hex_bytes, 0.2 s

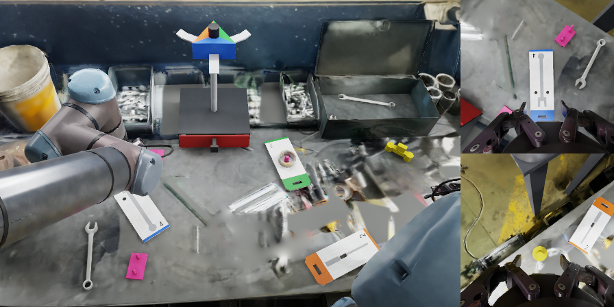R 472 786 319, -1 100 0, -85 0 52, 87. L -233 797 500, 0 100 0, -80 0 -60, 77. Camera 847, 3 81 59, 100 -3 0

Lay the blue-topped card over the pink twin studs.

8008008008008008000008027FF87580080080001F
